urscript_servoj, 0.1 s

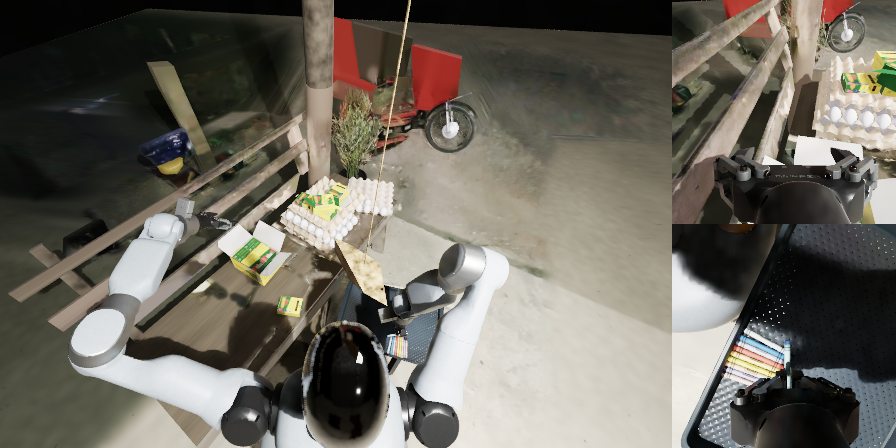R joints -111 -74 35 123 66 -15 -14, 333 -252 -34, 3 -9 -100, 98 19 2, 7. L joints 96 27 -54 -74 -98 29 30, 660 459 300, 75 -30 -60, -37 -93 0, 102. Camera -114 23 1113, 68 -1 -73, 1 -100 2
servoj([-1.9409, -1.2903, 0.6079, 2.1461, 1.1550, -0.2639, -0.2373]) # right
rq_move(238) # right
servoj([1.6789, 0.4676, -0.9464, -1.2897, -1.7063, 0.5143, 0.5172]) # left
rq_move(0) # left

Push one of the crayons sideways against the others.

servoj([-1.9542, -1.2951, 0.6450, 2.1608, 0.9086, -0.2253, -0.3065]) # right
rq_move(249) # right
